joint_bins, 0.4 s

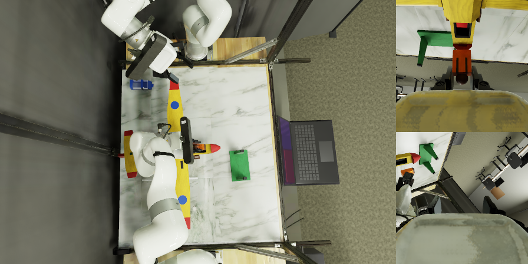R joints -56 -33 -51 58 108 297, 49 -219 453, -74 48 -47, -67 -41 62, 73. L joints 21 22 -83 -43 82 121, 12 7 205, -71 -1 -70, 6 -100 -5, 25. Camera 16 134 1284, -1 -17 -98, -100 3 0

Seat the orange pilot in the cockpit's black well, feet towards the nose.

128 128 128 128 128 128 212 128 127 135 126 121 136 0
